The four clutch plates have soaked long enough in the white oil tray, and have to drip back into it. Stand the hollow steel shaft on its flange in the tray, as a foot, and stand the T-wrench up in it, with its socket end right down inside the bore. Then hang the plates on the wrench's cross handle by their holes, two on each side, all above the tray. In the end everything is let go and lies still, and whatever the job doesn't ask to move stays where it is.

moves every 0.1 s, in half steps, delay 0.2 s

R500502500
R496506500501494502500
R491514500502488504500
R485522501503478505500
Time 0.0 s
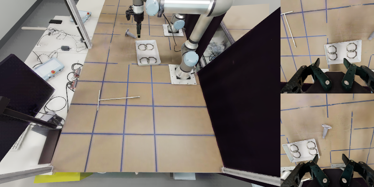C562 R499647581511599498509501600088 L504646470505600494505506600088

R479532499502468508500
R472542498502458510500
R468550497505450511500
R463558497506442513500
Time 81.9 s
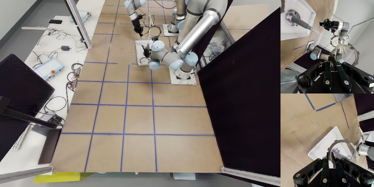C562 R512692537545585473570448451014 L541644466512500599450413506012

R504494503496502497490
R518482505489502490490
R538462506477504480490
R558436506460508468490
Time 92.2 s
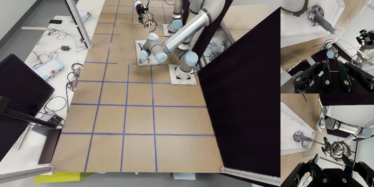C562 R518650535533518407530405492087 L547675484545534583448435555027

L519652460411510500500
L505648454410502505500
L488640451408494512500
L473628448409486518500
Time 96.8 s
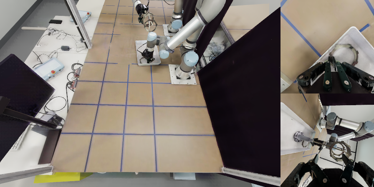C562 R518650535533518407530405492087 L531720465500600500424500564012

L497480499
L498488501
L498492501
L498494501
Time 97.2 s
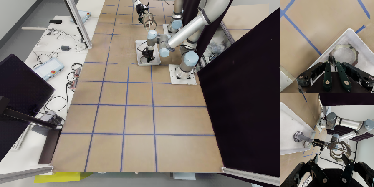C562 R518650535533518407530405492087 L531717465500600500424500564012

L497496499
hold
hold
hold
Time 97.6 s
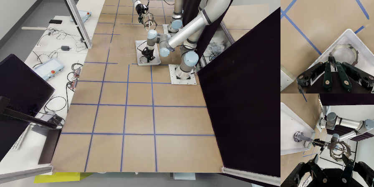C562 R518650535533518407530405492087 L531716465500600500424500564012

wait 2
L500500500501502497490
L503500501504506494490
L506498499509512487490
L511494499514518478490
L514488498522524472490
L517478499530530466490
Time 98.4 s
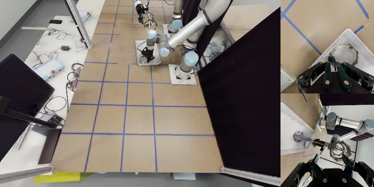C562 R518650535533518407530405492087 L531716465503600502426501567012

L520466500538534462490
L523452502547536460490
L522436505555536463490
L520420506563534466490
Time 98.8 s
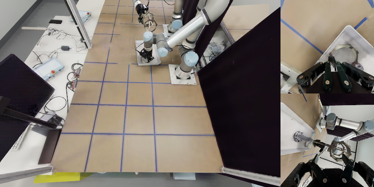C562 R518650535533518407530405492087 L533713464518597513435502576012

L517404508568530470490
L512392507570526476490
L506384508571520482490
L501382506569516487490
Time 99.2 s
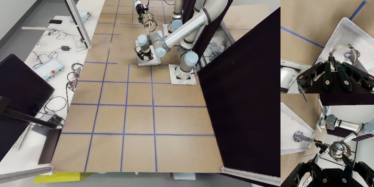C562 R518650535533518407530405492087 L535703465535587533446490584012

L494386507565510493490
L491394504558506497490
L490410502547504500490
L492432502535502499490
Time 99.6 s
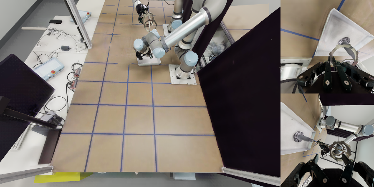C562 R518650535533518407530405492087 L535689466542573554451469581012

L494456501522500501490
L496476502513500500490
L498488501506500499490
L500494500
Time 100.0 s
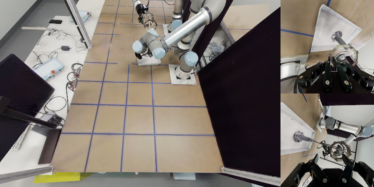C562 R518650535533518407530405492087 L534682466543565563451458576012

hold
hold
L503498501502500499490
L508494503507498501490
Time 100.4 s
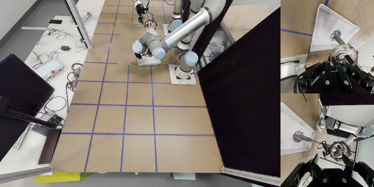C562 R518650535533518407530405492087 L534681466543564564451457576012

L517484503517498503490
L527472505529496504490
L535456508539494508490
L538442511550492512490
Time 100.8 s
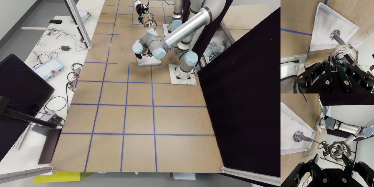C562 R518650535533518407530405492087 L535680466542562566451454574012

L537430513559486517490
L531420514564482523490
L525410515568474528490
L513404514568468532490
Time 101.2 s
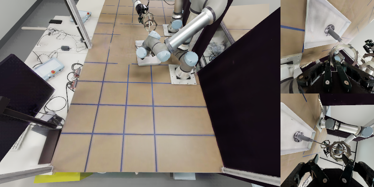C562 R518650535533518407530405492087 L540672467537547580451436560012

L502400510566462537490
L491400504561456540490
L482404500555452542490
L475412494548452541490
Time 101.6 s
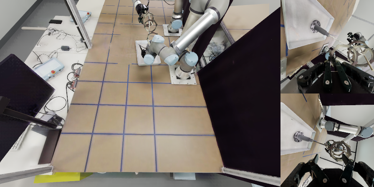C562 R518650535533518407530405492087 L541661469520526595455417532012

L471422489540452539490
L470434488531456534490
L473446486524462526490
L479462488516472519490
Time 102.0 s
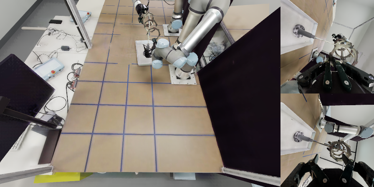C562 R518650535533518407530405492087 L538650468498507600466406506012

L488476493510482513490
L494488496505490506490
L497494499502494504490
hold
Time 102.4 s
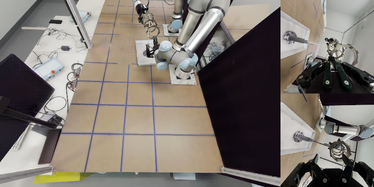C562 R518650535533518407530405492087 L536646466487501599473404497012

hold
hold
hold
hold
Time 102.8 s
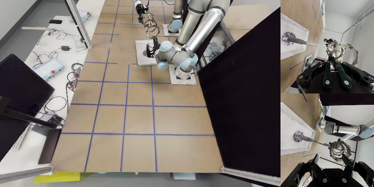C562 R518650535533518407530405492087 L535645466485500599474403496012

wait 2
L499500512
L498500523
L497500535
L496500544
L496500548
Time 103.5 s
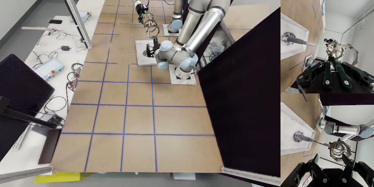C562 R518650535533518407530405492087 L535645468485500599474403496012

L496500539
L496500539
L497500541
L496500544
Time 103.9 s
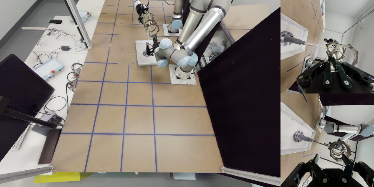C562 R518650535533518407530405492087 L535645473485500599474403496012

L495500546
L496500548
L496498539
L496504539
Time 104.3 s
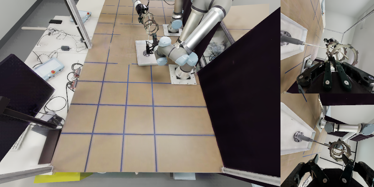C562 R518650535533518407530405492087 L534645478485500599474403496012

L496508539
L495512542
L496512537
L495512531
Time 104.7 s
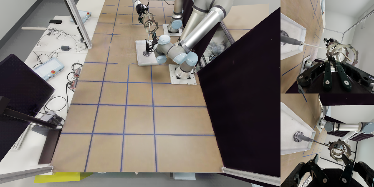C562 R518650535533518407530405492087 L534646483485500599474403496012

L496512524
L498510514500500500518
L498508510500500500518
L500506504500500500518
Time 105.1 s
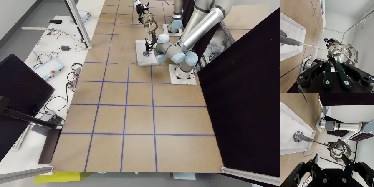C562 R518650535533518407530405492087 L533647487485500599474403496012

L499506503500500500518
L502506490500500500510
L503504479
L505504469
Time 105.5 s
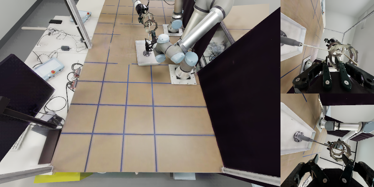C562 R518650535533518407530405492087 L533648487485500599475403496030

L505502469
L505504469502500499520
L503504470502500499520
L502504477502500499520
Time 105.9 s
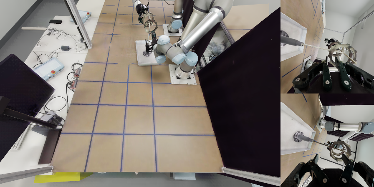C562 R518650535533518407530405492087 L534649484485500599474403496030

L502504477500500500540
L502502477500500500540
L502502477500500500538
L503502479500500500538
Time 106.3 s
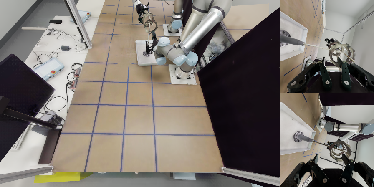C562 R518650535533518407530405492087 L534649481485500599474403496050

L503502479500500500523
L502502481500500500507
L502502481
L501502484
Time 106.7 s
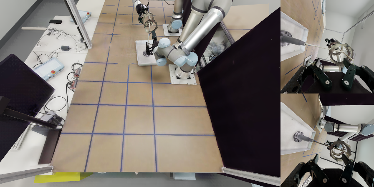C562 R518650535533518407530405492087 L534649479485500599474403496088

L501502484
L500500487
L501500488
L501500488
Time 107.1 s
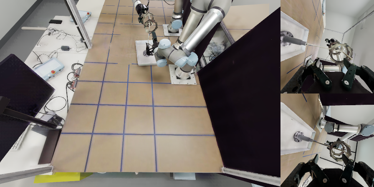C562 R518650535533518407530405492087 L535650477485500599474403496088

L499500489
L499500489
L499500489
L499500489
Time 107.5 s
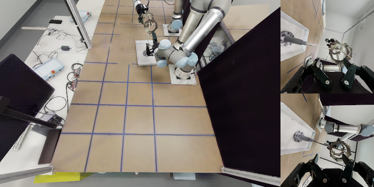C562 R518650535533518407530405492087 L535650475485500599474403496088

L499500489
L500500491
L500500491
L500500491
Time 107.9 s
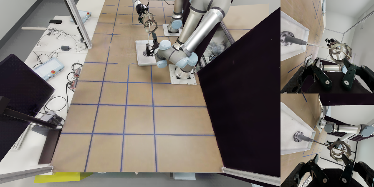C562 R518650535533518407530405492087 L535650474485500599474403496088

L499500489
L500500491
L499500494
L500500496
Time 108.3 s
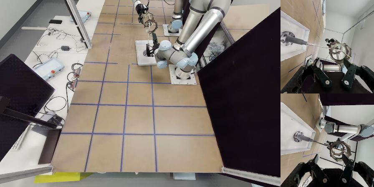C562 R518650535533518407530405492087 L535650473485500599474403496088

hold
hold
hold
hold
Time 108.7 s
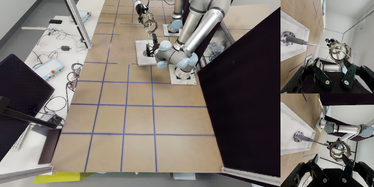C562 R518650535533518407530405492087 L535650473485500599474403496088

hold
hold
hold
hold
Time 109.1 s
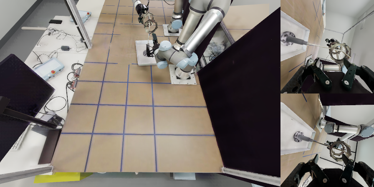C562 R518650535533518407530405492087 L535650473485500599474403496088

hold
hold
hold
hold
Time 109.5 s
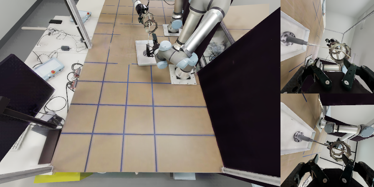C562 R518650535533518407530405492087 L535650473485500599474403496088

hold
hold
hold
hold
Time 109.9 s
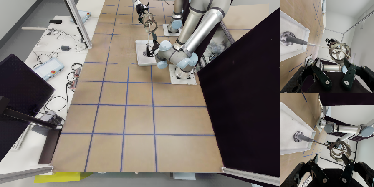C562 R518650535533518407530405492087 L535650473485500599474403496088

done
